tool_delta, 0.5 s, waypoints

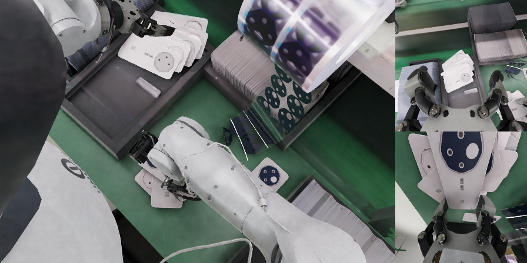R -29 927 196, 0 100 0, 58 0 82, 70. L -92 719 523, 64 56 52, 62 2 -78, 120. Camera 965, 0 95 32, 100 0 0

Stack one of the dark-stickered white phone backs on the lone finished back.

R447517479500500545493
